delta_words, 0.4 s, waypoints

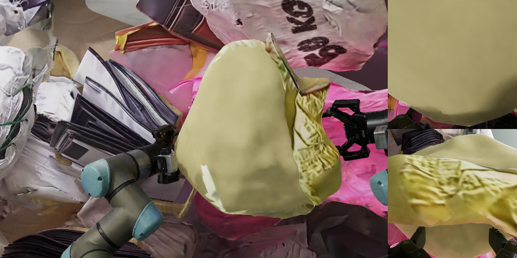R 304 996 70, -83 55 -7, -29 -34 89, 87. L -40 1095 34, 57 79 24, 11 21 -97, 88. Camera 1240, -1 100 8, 100 1 0

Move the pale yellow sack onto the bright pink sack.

R right 19 down 5 tipaway 1 open 1 L right 22 down 5 away 6 cw 1
